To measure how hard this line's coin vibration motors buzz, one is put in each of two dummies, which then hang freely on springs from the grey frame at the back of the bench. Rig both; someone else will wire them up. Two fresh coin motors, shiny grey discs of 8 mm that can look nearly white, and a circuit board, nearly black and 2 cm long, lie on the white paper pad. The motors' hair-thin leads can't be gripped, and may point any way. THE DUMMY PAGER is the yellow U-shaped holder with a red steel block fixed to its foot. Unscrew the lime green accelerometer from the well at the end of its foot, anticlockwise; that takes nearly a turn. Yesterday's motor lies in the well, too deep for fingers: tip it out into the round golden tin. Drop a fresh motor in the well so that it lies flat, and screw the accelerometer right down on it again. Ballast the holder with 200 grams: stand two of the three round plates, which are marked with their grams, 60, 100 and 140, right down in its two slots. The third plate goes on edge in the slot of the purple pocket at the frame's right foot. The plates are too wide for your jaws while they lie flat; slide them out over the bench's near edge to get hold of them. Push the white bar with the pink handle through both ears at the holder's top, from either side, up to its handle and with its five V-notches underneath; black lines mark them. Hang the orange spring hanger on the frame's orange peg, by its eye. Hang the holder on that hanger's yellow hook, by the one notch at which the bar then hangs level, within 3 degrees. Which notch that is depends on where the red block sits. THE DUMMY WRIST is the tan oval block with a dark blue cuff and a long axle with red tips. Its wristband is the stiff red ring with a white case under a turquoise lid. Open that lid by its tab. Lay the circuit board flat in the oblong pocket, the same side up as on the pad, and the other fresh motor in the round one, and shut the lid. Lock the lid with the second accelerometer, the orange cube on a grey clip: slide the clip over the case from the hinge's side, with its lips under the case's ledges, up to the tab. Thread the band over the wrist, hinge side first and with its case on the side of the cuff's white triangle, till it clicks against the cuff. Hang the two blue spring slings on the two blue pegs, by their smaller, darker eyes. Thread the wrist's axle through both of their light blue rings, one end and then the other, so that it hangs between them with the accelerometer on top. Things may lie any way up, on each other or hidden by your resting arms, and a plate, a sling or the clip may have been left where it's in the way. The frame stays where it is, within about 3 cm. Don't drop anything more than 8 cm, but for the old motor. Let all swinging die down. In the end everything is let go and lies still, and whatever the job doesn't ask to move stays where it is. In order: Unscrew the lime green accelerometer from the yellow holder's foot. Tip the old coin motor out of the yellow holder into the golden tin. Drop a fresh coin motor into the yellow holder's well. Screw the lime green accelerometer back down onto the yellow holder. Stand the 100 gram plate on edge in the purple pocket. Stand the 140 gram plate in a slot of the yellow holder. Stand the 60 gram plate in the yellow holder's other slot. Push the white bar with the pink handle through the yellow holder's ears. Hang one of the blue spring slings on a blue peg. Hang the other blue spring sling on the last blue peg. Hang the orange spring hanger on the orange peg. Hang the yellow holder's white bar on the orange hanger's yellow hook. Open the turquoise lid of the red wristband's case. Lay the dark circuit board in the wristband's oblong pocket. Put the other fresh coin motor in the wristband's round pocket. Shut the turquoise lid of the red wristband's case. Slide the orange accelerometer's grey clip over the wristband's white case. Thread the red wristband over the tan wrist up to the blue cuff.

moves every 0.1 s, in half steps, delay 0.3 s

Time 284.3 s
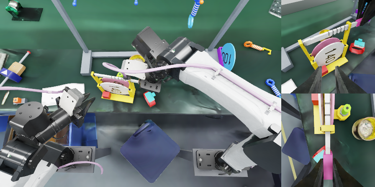C572 R501635303467594508517498599012 L458631288556544570578501437020

R489502503
R490504502
R493504502
R494506500
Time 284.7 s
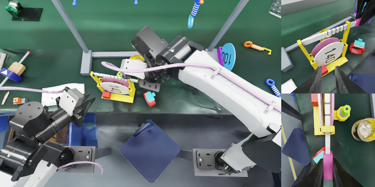C572 R500635303467594508517498599012 L458631288556544570578501437020

R496506502
R497506500
R499506501
R500506500
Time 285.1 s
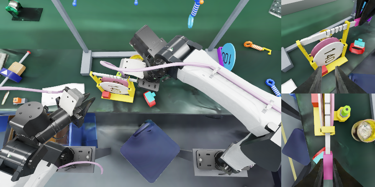C572 R500635303467594508517498599012 L458631288556544570578501437020

R500506500
R501506499
R503506500
R501506499
R501506499
R504506498
R508506500
R513506498
R514506497
R517506496
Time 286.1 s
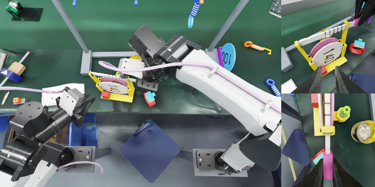C572 R499635304467594508516497599012 L458631288556544570578501437020

R520504496
R517502496
R515496498
R514492499
R514494499
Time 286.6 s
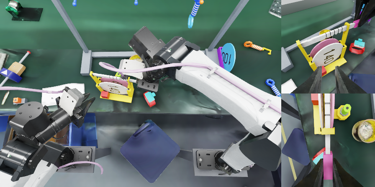C572 R499636303468594507516498599012 L458631288556544570578501437020

R514492499
R513492498
R513492495
R511492497
